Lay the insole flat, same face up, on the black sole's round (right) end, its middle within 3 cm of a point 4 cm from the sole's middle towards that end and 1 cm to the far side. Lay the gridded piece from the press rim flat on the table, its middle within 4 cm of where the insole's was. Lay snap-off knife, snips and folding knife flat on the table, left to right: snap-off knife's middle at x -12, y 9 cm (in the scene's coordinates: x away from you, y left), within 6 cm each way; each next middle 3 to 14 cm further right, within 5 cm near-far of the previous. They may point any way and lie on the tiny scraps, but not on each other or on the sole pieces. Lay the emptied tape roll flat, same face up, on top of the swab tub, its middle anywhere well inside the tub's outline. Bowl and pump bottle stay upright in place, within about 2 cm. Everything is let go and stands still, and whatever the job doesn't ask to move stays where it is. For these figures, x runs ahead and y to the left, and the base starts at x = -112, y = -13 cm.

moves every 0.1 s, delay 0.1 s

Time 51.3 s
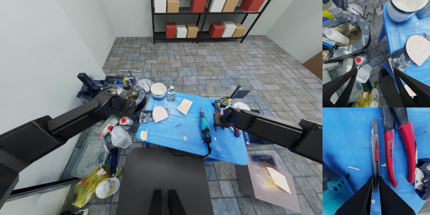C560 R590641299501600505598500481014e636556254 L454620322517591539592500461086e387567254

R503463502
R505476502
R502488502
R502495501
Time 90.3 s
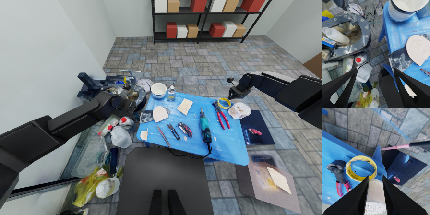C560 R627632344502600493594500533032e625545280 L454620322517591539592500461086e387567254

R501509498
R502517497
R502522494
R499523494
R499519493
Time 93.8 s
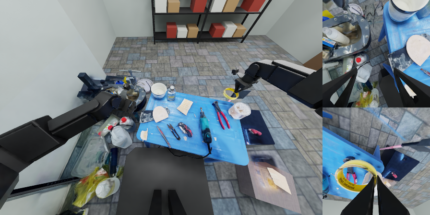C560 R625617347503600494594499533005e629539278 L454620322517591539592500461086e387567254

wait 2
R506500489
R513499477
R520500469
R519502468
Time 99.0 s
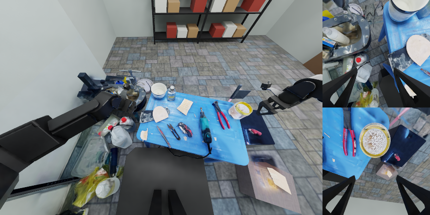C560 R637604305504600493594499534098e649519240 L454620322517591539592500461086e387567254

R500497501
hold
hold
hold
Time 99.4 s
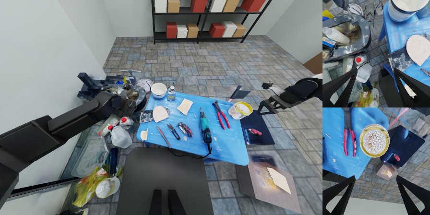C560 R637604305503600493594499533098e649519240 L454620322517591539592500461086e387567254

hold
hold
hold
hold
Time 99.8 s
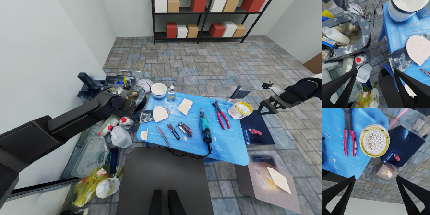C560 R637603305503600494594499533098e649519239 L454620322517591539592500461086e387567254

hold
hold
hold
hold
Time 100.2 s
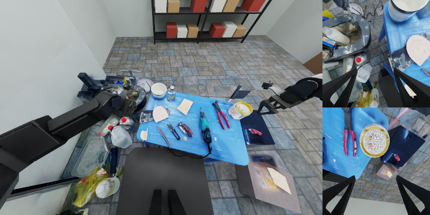C560 R637603305503600494594499533098e649519239 L454620322517591539592500461086e387567254

hold
hold
hold
hold
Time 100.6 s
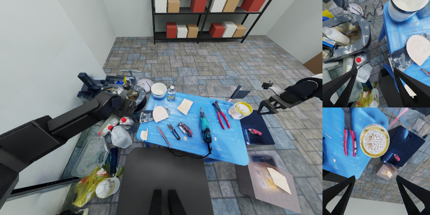C560 R637603305503600494594499533098e649519239 L454620322517591539592500461086e387567254

done
